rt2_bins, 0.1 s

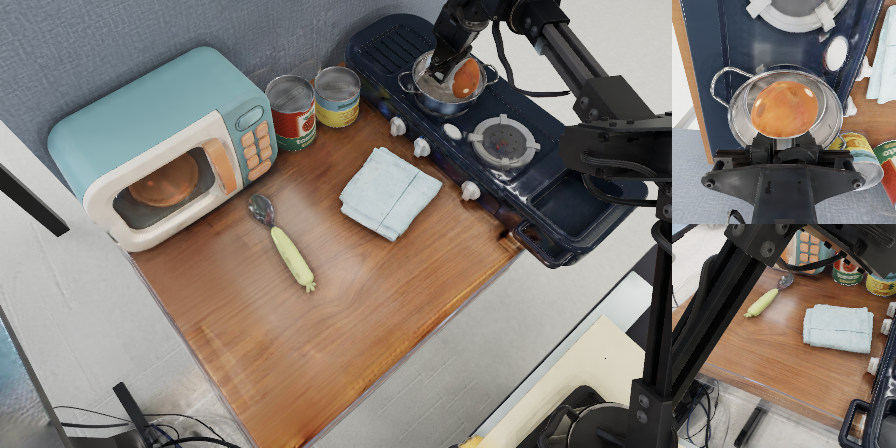R 440 -210 85, 23 1 -97, -13 99 -2, 18. Camera 154 198 545, 36 -29 -89, -61 -79 1

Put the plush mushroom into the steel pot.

0 128 128 126 128 128 128 199
